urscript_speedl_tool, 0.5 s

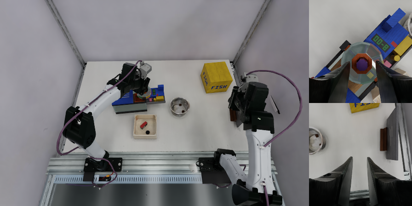R 353 677 415, 10 56 82, 99 0 -13, 23. L -75 784 567, 49 65 58, 76 0 -65, 43. Camera 966, -2 86 51, 100 2 0

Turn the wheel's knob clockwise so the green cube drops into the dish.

speedl(in_tool([0.000, 0.000, 0.000, 0.00, 0.00, 0.00]), a=5) # right
rq_move(184) # right
speedl(in_tool([0.014, -0.021, -0.079, 0.05, 0.01, -0.04]), a=5) # left
rq_move(101) # left
